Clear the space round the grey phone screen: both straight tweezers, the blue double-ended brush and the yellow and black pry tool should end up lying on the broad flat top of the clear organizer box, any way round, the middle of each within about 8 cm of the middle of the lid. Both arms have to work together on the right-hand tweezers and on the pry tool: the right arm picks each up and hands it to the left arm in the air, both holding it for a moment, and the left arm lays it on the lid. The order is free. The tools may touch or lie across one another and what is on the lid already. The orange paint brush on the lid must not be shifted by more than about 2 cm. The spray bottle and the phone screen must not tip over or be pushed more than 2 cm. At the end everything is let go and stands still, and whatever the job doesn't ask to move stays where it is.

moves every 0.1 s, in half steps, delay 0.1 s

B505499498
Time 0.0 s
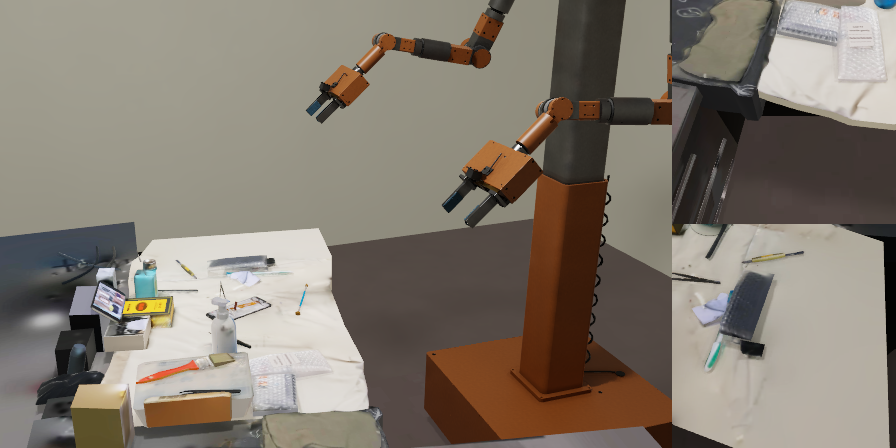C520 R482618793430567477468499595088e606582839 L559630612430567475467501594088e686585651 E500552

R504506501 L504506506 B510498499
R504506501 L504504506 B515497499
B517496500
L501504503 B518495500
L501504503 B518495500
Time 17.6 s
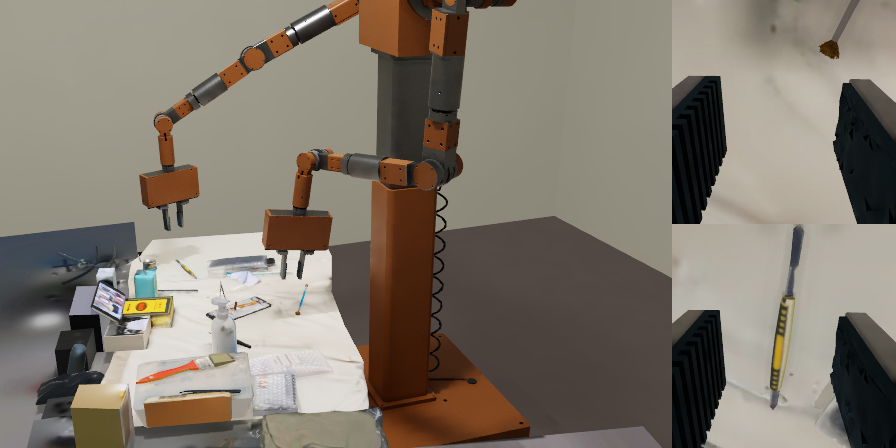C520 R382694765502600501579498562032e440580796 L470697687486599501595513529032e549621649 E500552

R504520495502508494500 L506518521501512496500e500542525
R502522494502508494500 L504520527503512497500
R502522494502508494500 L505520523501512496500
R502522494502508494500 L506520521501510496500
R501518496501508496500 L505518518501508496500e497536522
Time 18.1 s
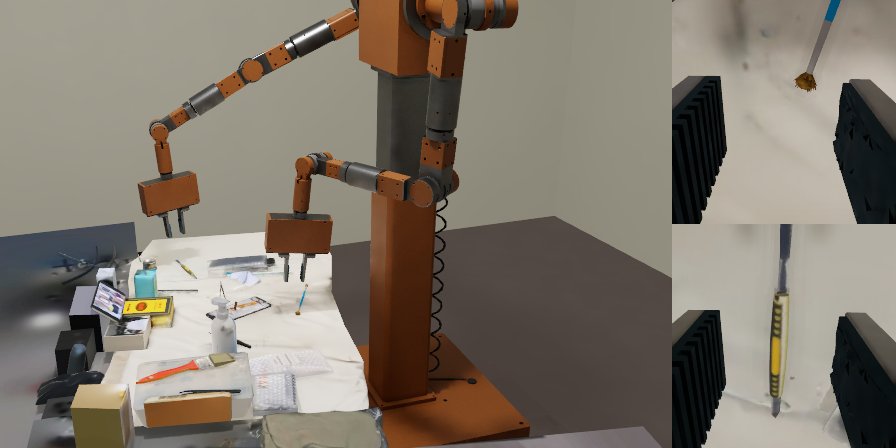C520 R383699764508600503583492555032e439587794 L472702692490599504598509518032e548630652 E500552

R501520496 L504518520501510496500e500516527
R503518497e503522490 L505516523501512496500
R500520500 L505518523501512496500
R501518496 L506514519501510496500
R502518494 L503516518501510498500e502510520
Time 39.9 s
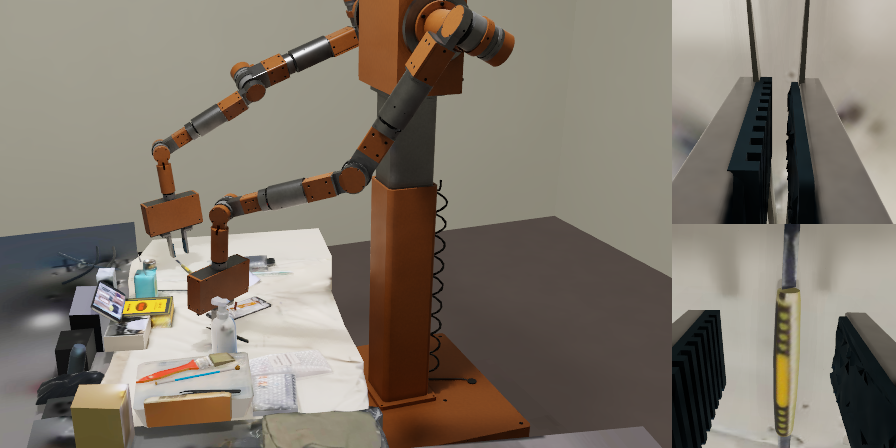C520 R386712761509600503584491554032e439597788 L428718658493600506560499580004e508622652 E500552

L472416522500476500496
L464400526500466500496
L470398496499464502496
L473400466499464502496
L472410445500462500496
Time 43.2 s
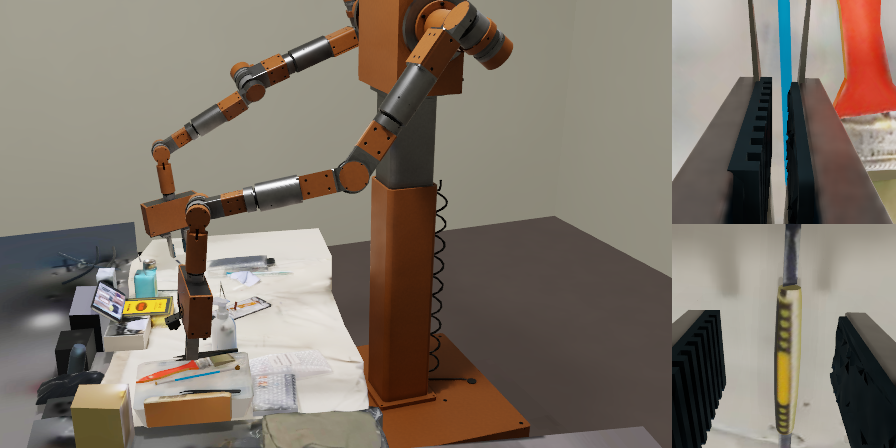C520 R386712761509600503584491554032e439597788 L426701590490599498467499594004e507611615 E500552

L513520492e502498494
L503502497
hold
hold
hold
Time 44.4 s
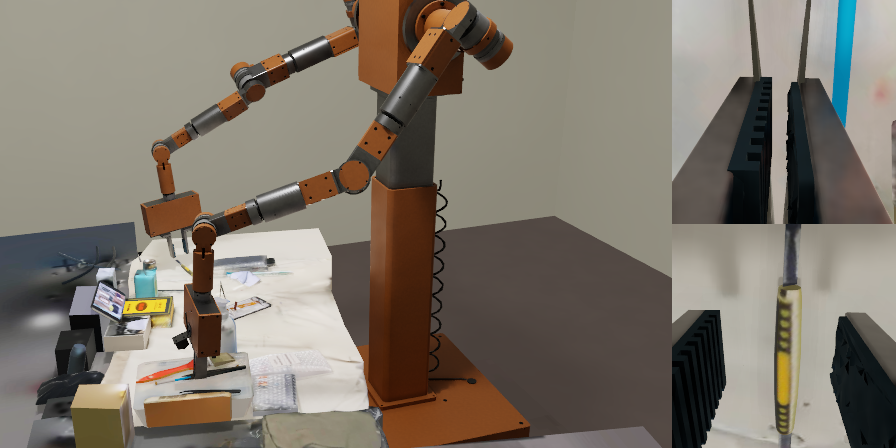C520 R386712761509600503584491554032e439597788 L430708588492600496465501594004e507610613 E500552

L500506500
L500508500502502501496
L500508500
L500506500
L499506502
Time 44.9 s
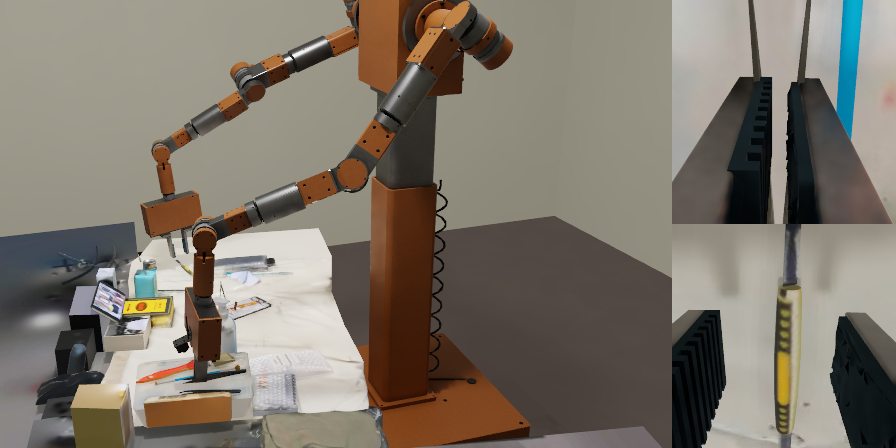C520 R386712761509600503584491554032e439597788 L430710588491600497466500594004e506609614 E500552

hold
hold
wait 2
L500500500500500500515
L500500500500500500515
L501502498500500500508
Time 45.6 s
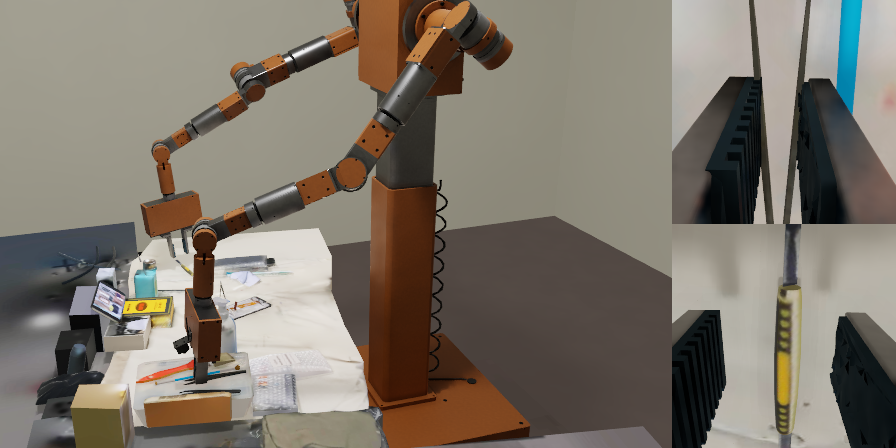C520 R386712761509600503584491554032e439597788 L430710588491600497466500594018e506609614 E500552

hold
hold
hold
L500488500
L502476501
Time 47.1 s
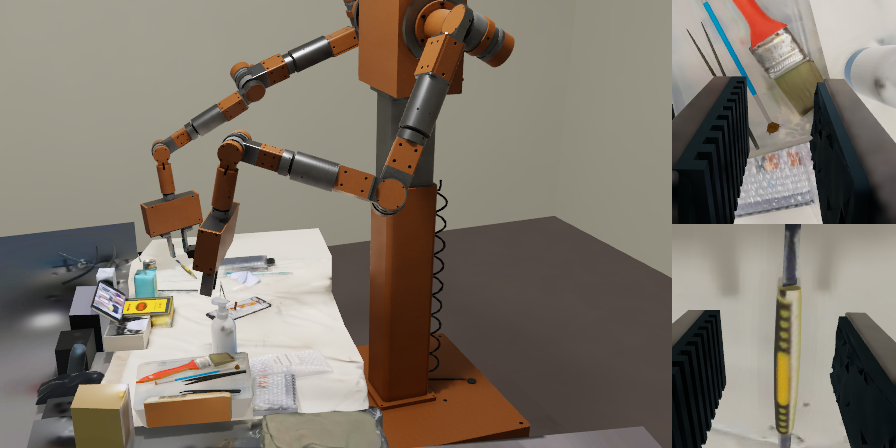C520 R386712761509600503584491554032e439597788 L434662606477597509517495598018e524616601 E500552

L510456539503520505500
L500492506
hold
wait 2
L505520535497508501500e505516516
L522564625496532501500e516552560
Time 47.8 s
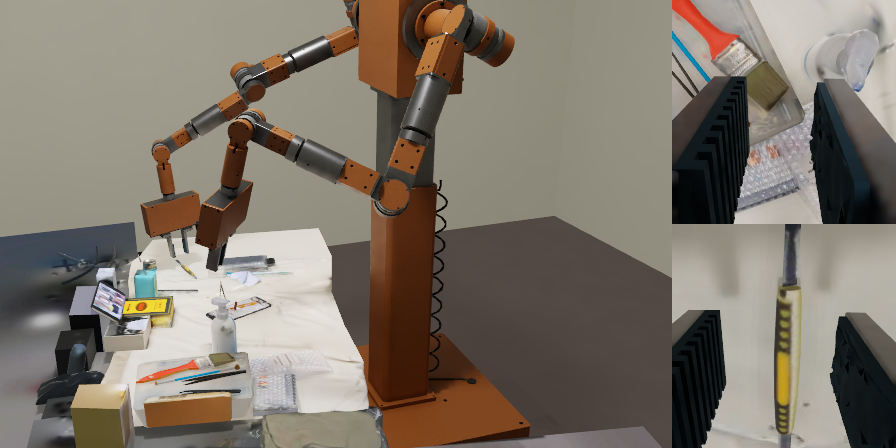C520 R386712761509600503584491554032e439597788 L436658612476596511528496596018e527620605 E500552

L548598734499556504500e532584614
L572590808505568512500e552596650
L551546691506540508500e537556594
L554516682511536510500e539544593
L563496727515544519500e551546620
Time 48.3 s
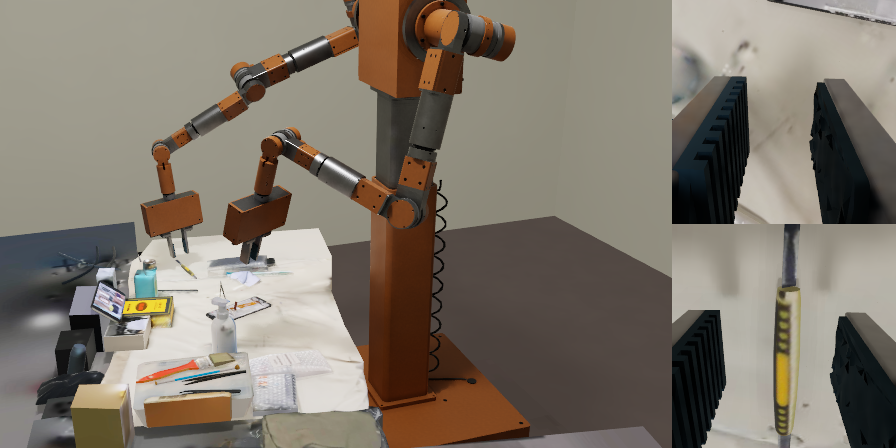C520 R386712761509600503584491554032e439597788 L448675666476595522566499575018e534634627 E500552

L557488680515530513500e543532594
L524492569507510504500e517512537
L505500512
hold
hold
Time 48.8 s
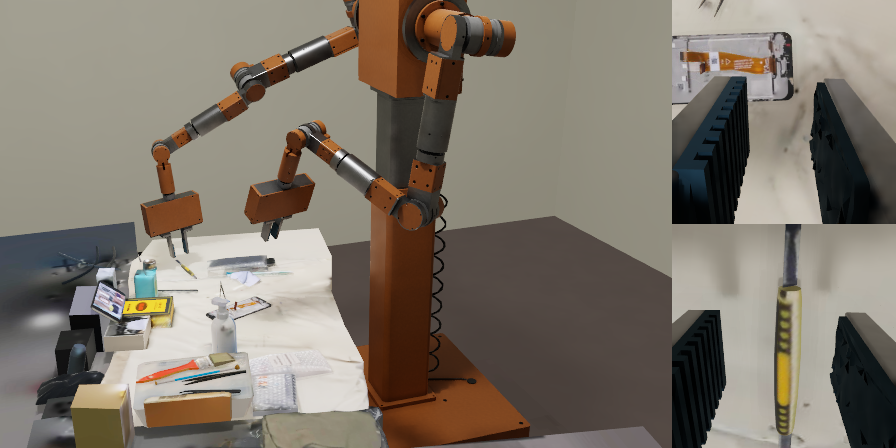C520 R386712761509600503584491554032e440598789 L456673695474590534578499562018e541640642 E500552

hold
R503502499 L500500500500500500511
R503506499499500502500 L500500500500500500511
R504508499499500504500e526562544 L500500500500500500505
R506506500e529570552
R506512508501498504500
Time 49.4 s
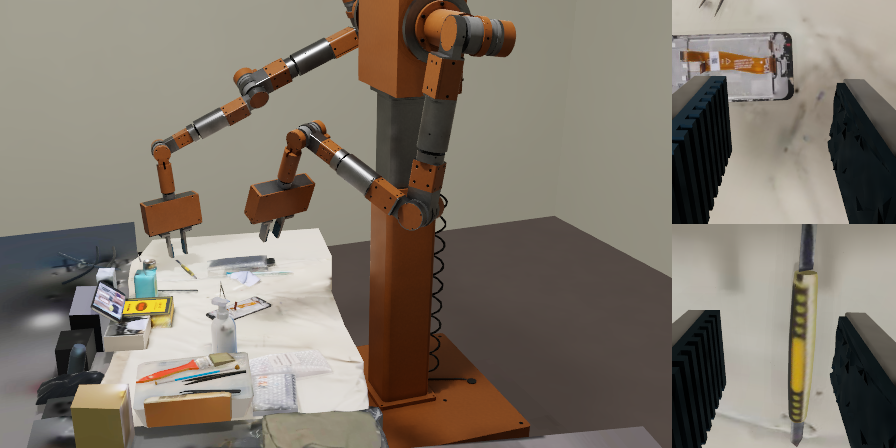C520 R386712760507600501584493554032e441603792 L456673695474590534578499562029e541640642 E500552

R500500500500500500500
R500500500500500500500
hold
hold
hold
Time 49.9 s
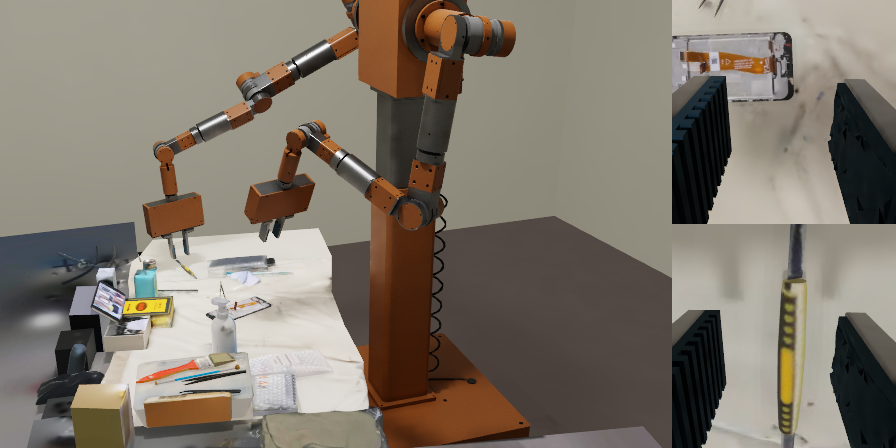C520 R386713760506600502584494554032e443607796 L456673695474590534578499562029e541640642 E500552

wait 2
R502504501
R504506501499500502500
R504506501499500504500e512524521
R504508501
R506508502499502502500
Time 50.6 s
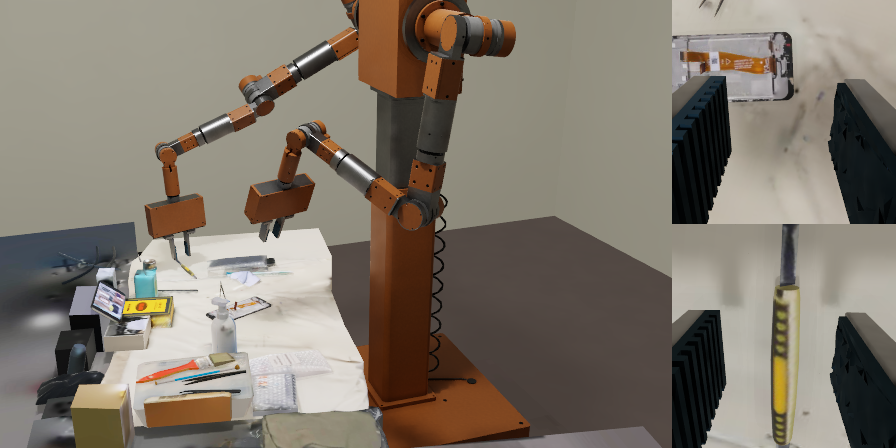C520 R387714761505600502584495554032e445610798 L456673695474590534578499562029e541640642 E500552

R504506501499502504500e513520519
R504508501
R506508502499500502500
R504506501499500504500
R504508501
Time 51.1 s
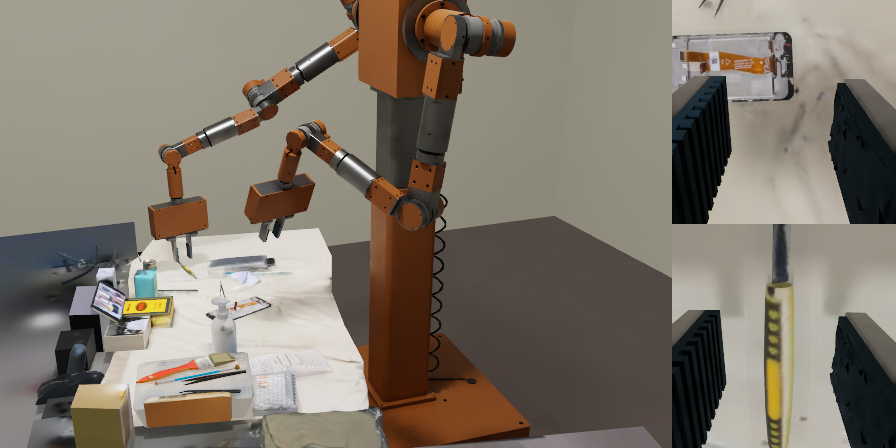C520 R388715761502600501585498553032e447614801 L456673695474590534578499562029e541640642 E500552

R506508502499500504500
R506506502
R504506501
R502508501
R500508500
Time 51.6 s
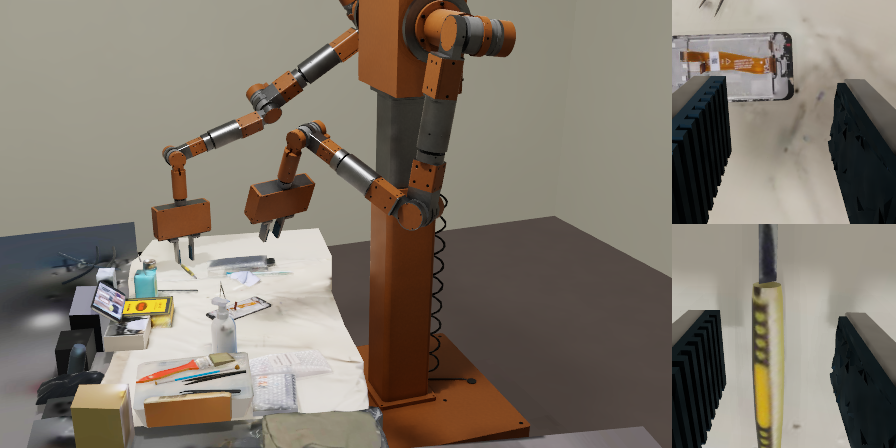C520 R389717761500600500585500553032e449617804 L456673695474590534578499562029e541640642 E500552

R500506500
R500508500
R500508500
R500508500
R500508500
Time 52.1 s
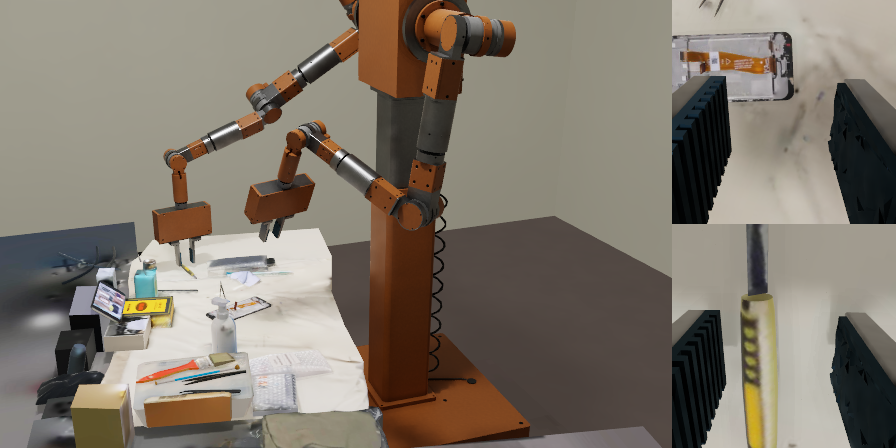C520 R389720762500600500585500553032e449616803 L456673695474590534578499562029e541640642 E500552

R501506498
R501508498
R500506500
R500504500
R500504500
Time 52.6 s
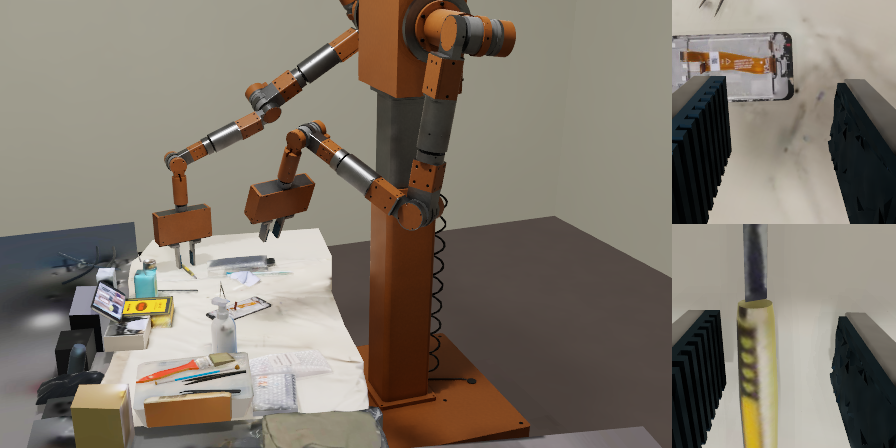C520 R389721762500600500585500553032e449615801 L456673695474590534578499562029e541640642 E500552

R500506500
R500506500
R501506498
R500506500
R500506500
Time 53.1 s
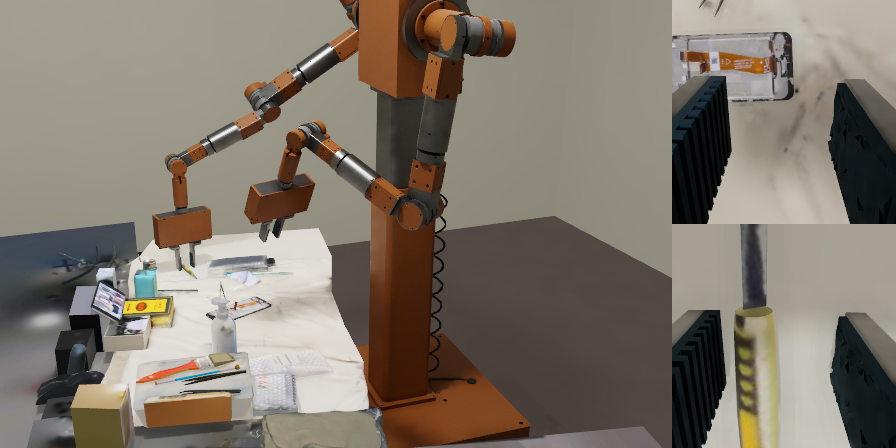C520 R389723762500600500585500553032e448614800 L456673695474590534578499562029e541640642 E500552

R500506500
R500506500
R500500500
R500500500
hold
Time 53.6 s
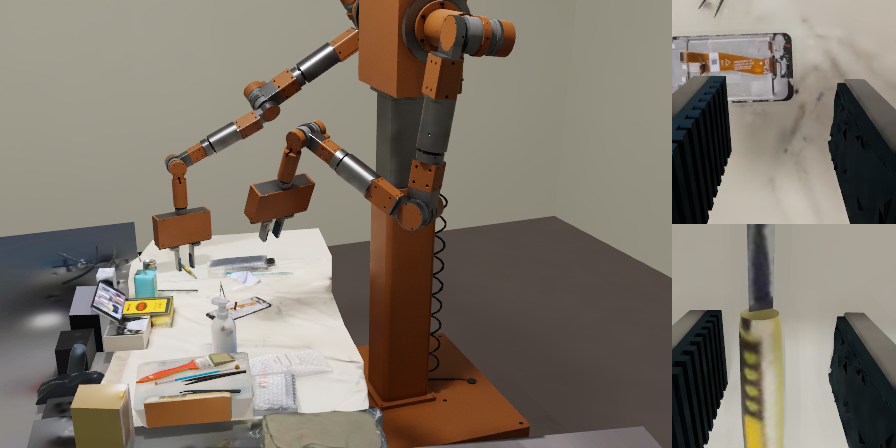C520 R389723761500600500585500553031e448614799 L456673695474590534578499562029e541640642 E500552

hold
hold
hold
R500500500500500500468
R500500500500500500468
R500500500500500500479
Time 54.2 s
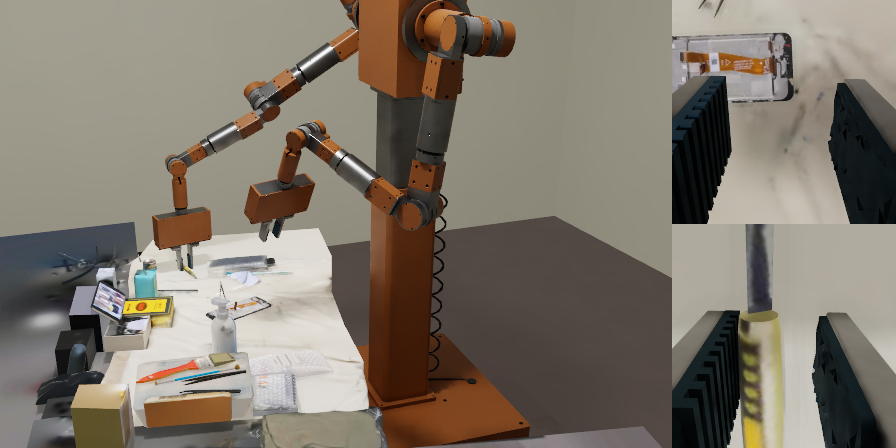C520 R389723762500600500585500553009e448614799 L456673695474590534578499562029e541640642 E500552

R500500500500500500491
R500500500500500500494
R500502500500500500494
R500502500500500500494
R500488500
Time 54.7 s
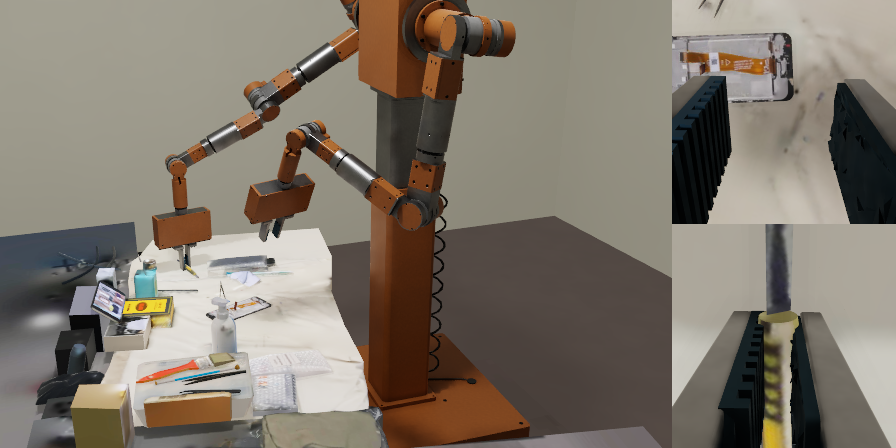C520 R389723762500600500585500553007e449615800 L456673695474590534578499562029e541640642 E500552

R500476500
R512450489500494500494
R524426476499488502494
R512454483499492502494
R501490496
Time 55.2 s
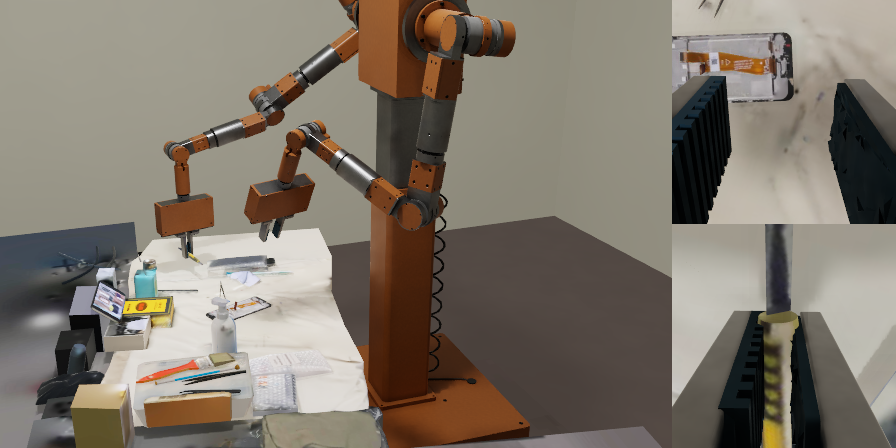C520 R392711758500600500582501557007e451619807 L456673695474590534578499562029e541640642 E500552

hold
hold
hold
R516496482e508506494
R556482432501494498494e524514470
R603462376501488496494e545520439
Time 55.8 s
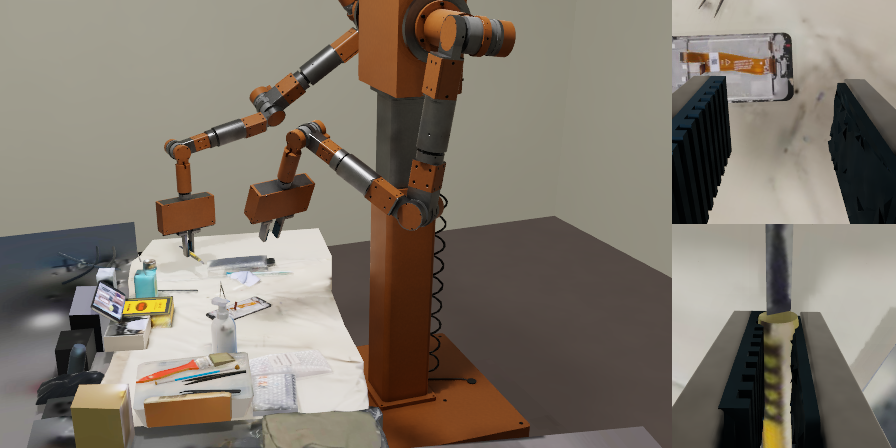C520 R397710754500600501581499559007e455620803 L456673695474590534578499562029e541640642 E500552

R642440342501488498494e564522418
R659418335500490500494e578522409
R661402348497494501494e585514408
R646400375495500503494e581510419
R614412407495504503494e567502436
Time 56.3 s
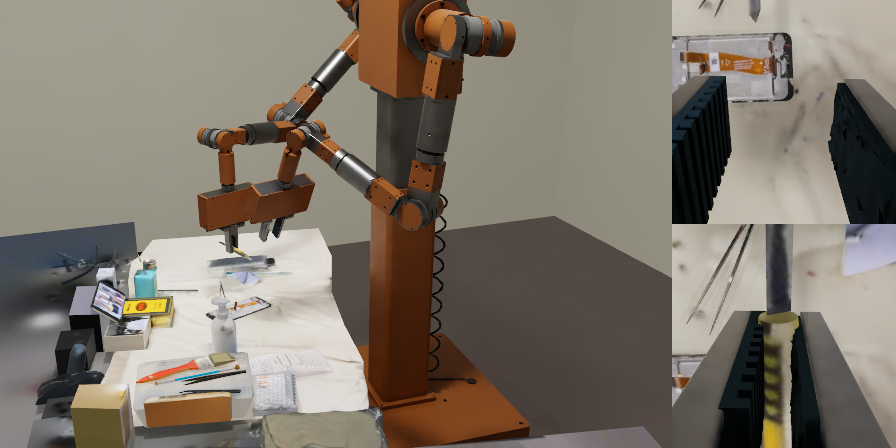C520 R437687714500600501577499563007e471624784 L456673695474590534578499562029e541640642 E500552

R570444447e542500461
R528480480e517500487
R506496496
hold
hold
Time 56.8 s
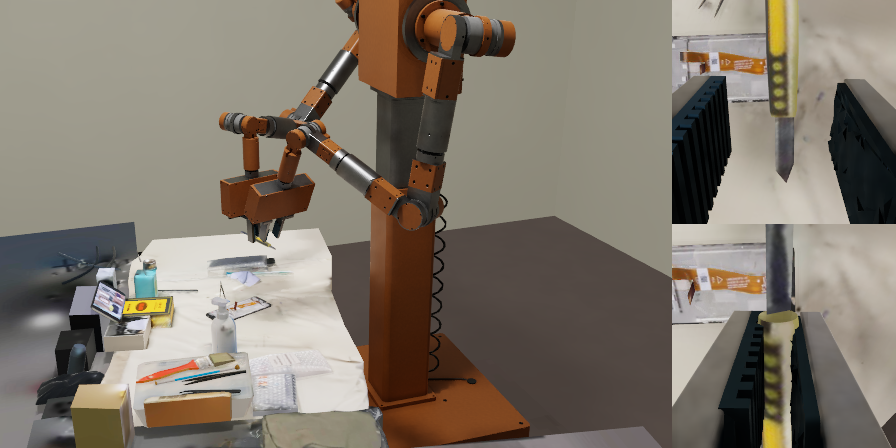C520 R446680708499600500578500562007e478624776 L456673695474590534578499562029e541640642 E500552

hold
R504484493
R509466486
R507466485
R506474489
R504482493
R501488496
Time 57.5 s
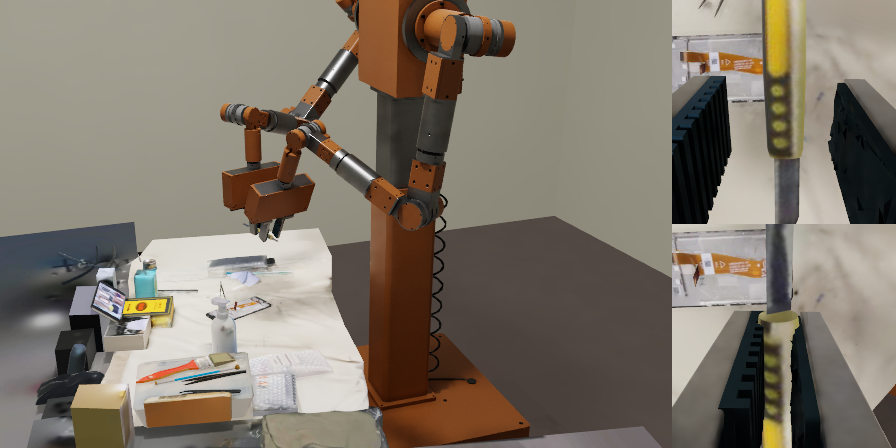C520 R448673705500600501578500562007e478622774 L456673695474590534578499562029e541640642 E500552

R499494497
hold
hold
hold
hold
L500500500500500500470
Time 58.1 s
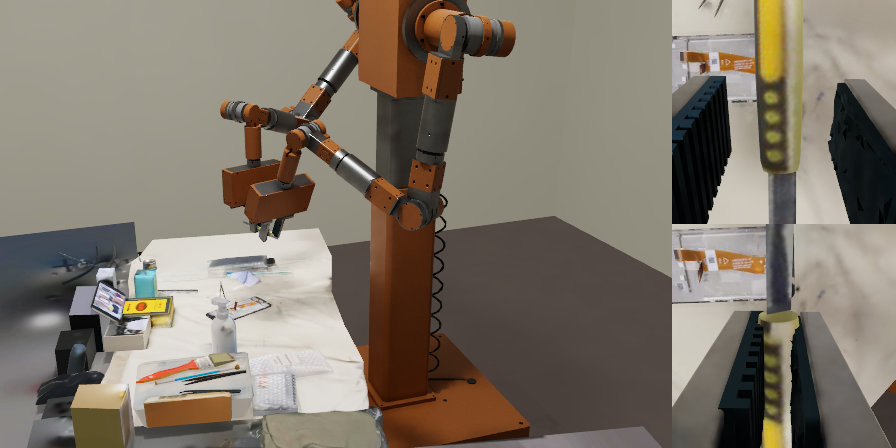C520 R448673705499600500578500562007e478622773 L456673695474590534578499562029e541640642 E500552

L500500500500500500470
L500500500500500500480
L500500500500500500493
L500500500500500500494
L500500500500500500494
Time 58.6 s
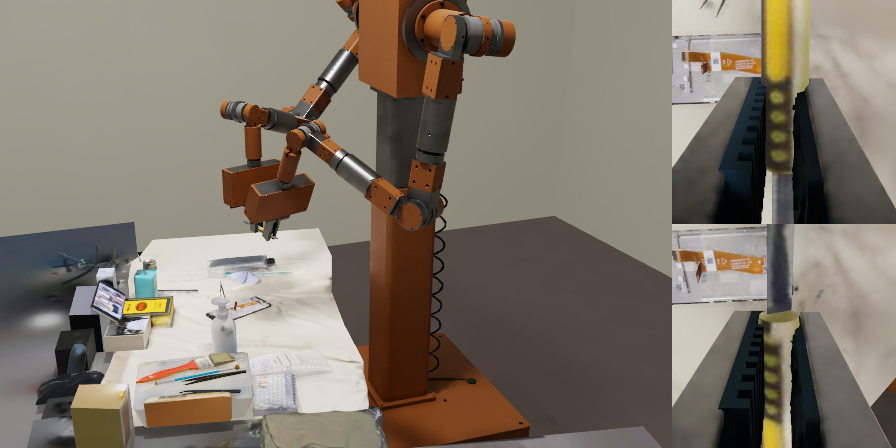C520 R448672705500600501579500562007e478622773 L456673694474590534578499563006e541640642 E500552

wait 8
R500500500499500502525
R502502501499500502525
R502502501500502500518
R500500500500502500506
hold
hold
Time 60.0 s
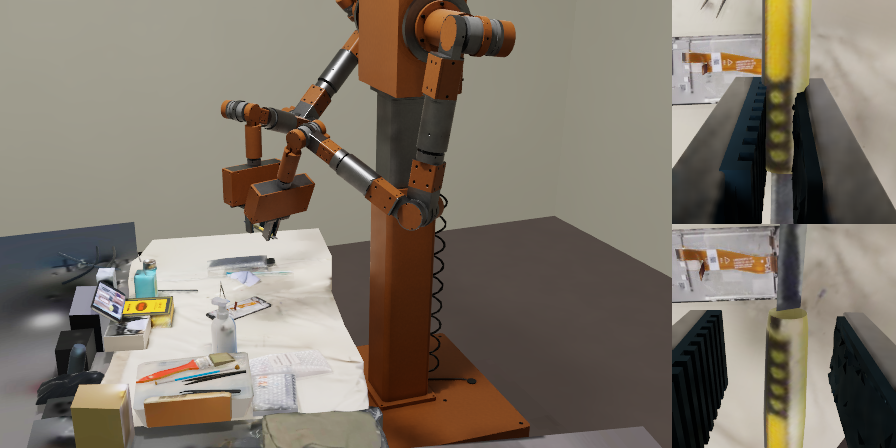C520 R448672705499600500578501562031e477622774 L456673694474590534578500562006e541640642 E500552

hold
R489482513 L510482489
R481464525 L521466475
R466442541 L531444457
R456426553 L541424446
R469456530 L521454467
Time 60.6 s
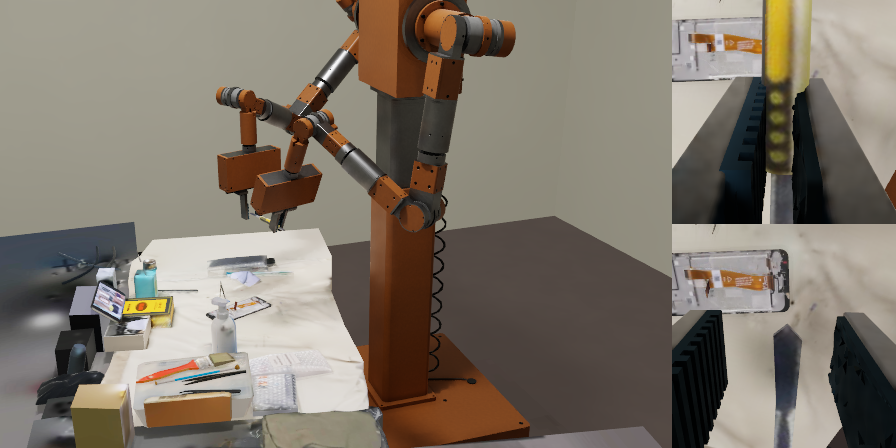C520 R442661714499600501578500562031e473621776 L463661686474591534578499562006e542640639 E500552

R490490505 L502490494
hold
hold
L487508477498490499494e501498492
L453526418497464495494e498494474
L420544339496434492494e498490453
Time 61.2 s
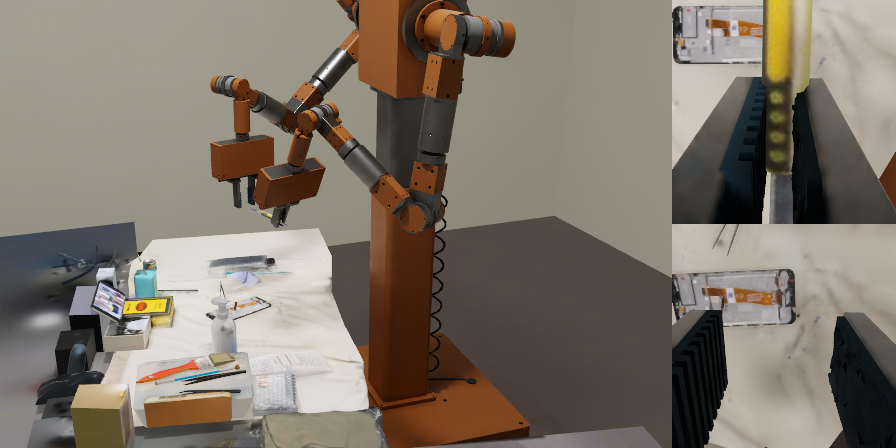C520 R440659714498600500579501561031e470620777 L459663678472591530570498572006e542638633 E500552

L403550267494412494494e498484436
L412542219494400498494e498478428
L436528199497400503494e500476429
L466512216498408506494e499476437
L491502268498426506494e501480450
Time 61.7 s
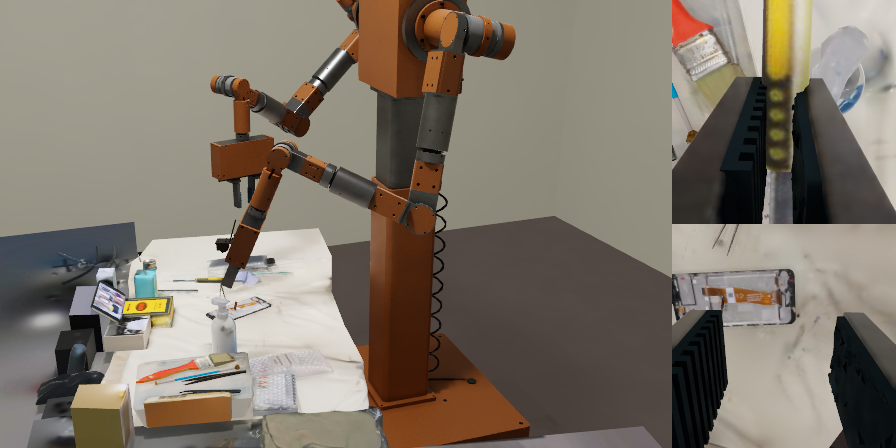C520 R440659714498600500579501562031e470620777 L440672613460592498496500600006e541634619 E500552

L504498358500456506494e502488469
L502498448499486502494e501496490
L501502490
L500500500
hold
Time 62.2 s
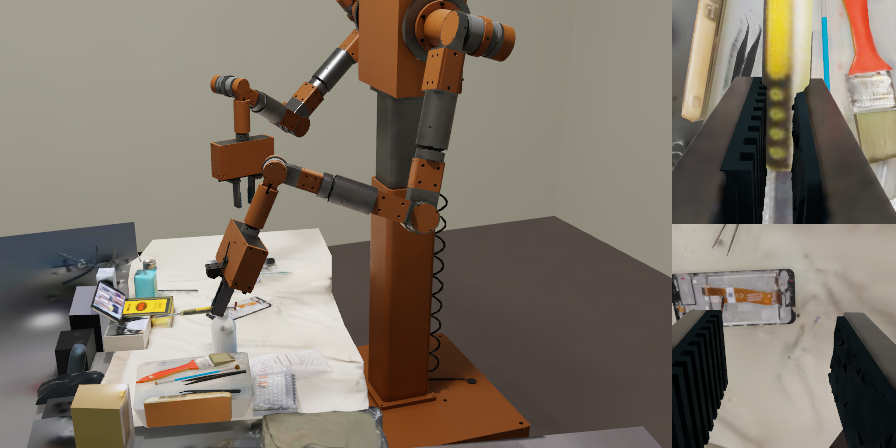C520 R440659714498600500579501562031e470620777 L440671586460591486468500595006e541631613 E500552

hold
L496520499e503504505
L490568497502498501494e508510515
L492620498e515516524
L503646503e519518527
L515636507e519516527
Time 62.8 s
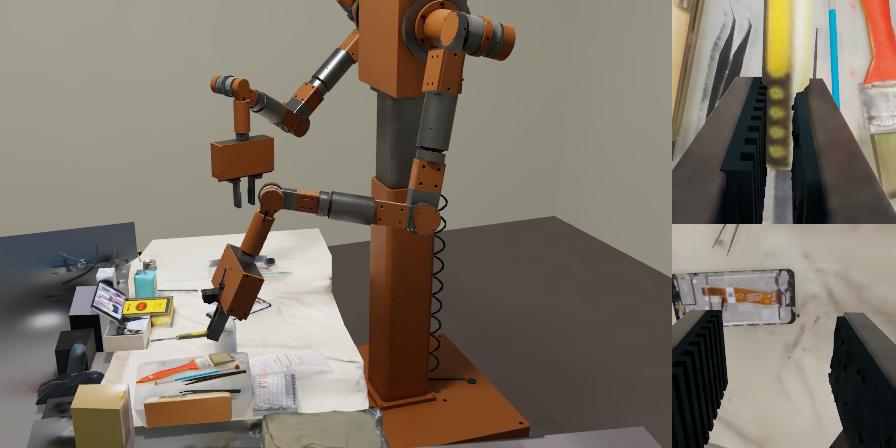C520 R440659714498600500579501562031e470620777 L438693586459590486467499594006e543633616 E500552

L515592505499502497494e513510519
L508536502e506504506
L504508501
hold
hold
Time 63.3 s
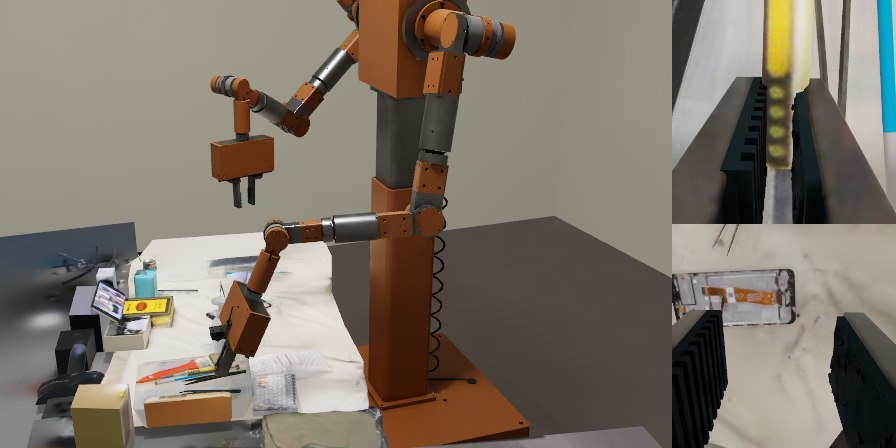C520 R440659714498600500579501562031e470620777 L440705587460591486468500595006e545635619 E500552

hold
L500502500
L500506500
L500508500
L500508500
L499508502
L499508502
L500508500
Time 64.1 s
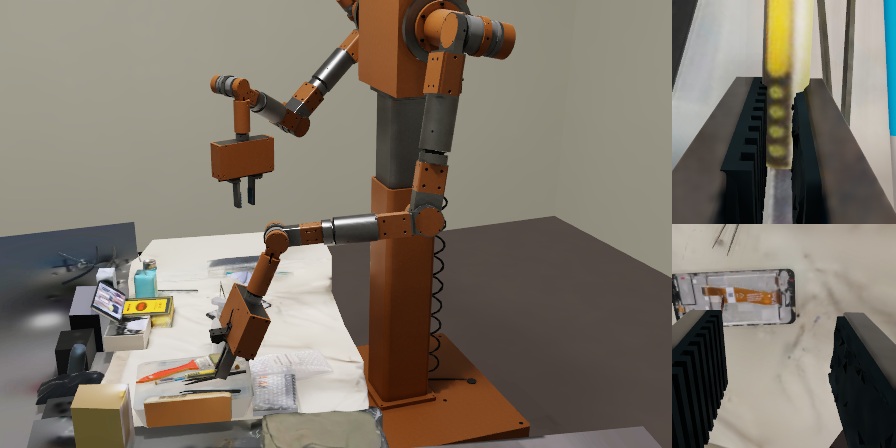C520 R440659714498600500579501562031e470620777 L440707587460591486468500595006e545635619 E500552

L500508500501500503494
L500508500
L501508498
L500506500
hold
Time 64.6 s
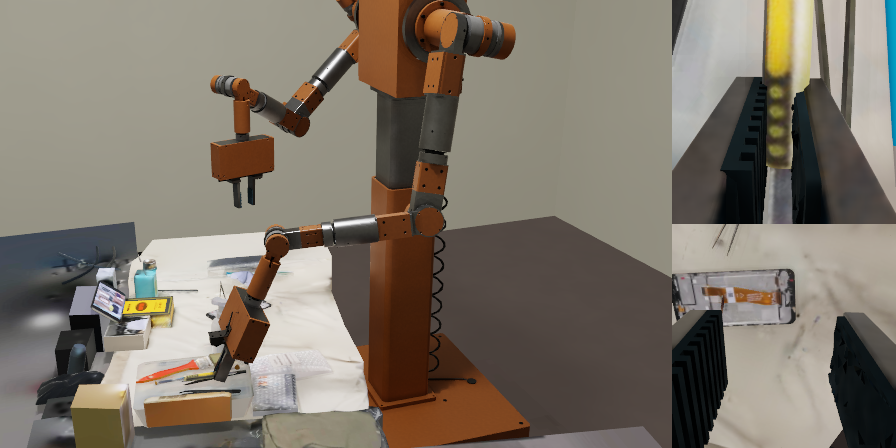C520 R440659714498600500579501562031e470620777 L439708587459590487468499595006e545635619 E500552

hold
hold
hold
L500500500500500500514
L500500500500500500513
L500500500500500500507
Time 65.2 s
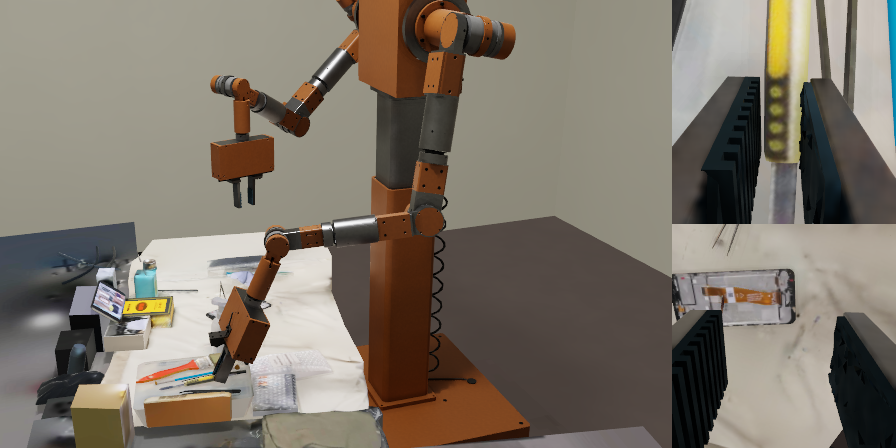C520 R440659714498600500579501562031e470620777 L439708587459590487468499595015e545635619 E500552

hold
hold
hold
L506490502
L510478503
L522450511500506500500
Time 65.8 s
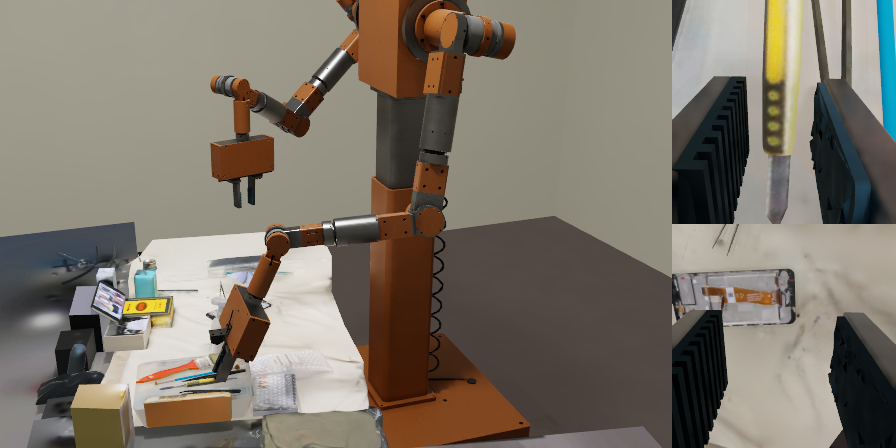C520 R440659714498600500579501562031e470620777 L440706588458590487469499595018e548635618 E500552

L532426519500512500500
L548418528498524499500
L562420535498534499500
L566424536499536502500
L566422536499536502500
